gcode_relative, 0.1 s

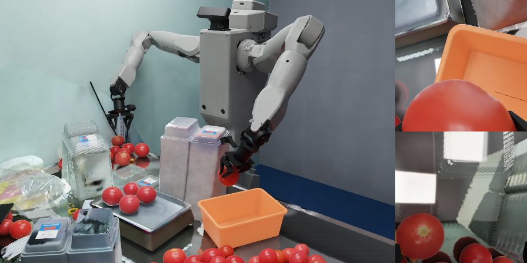R 409 -394 230, 27 39 -88, 96 0 29, 89. L 576 404 272, 8 -50 -86, -96 19 -20, 63. Base. Head 0 54. Camera 1649 1140 913, -73 -60 -34, -63 77 0

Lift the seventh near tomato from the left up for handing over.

T1 G91 G1 X-1.8 Y-10.0 Z-6.6 A-1.1 B1.3 C-1.8 S89.6
T2 G91 G1 X-0.7 Y3.0 Z-7.9 A1.0 B-1.0 C-0.6 S52.5
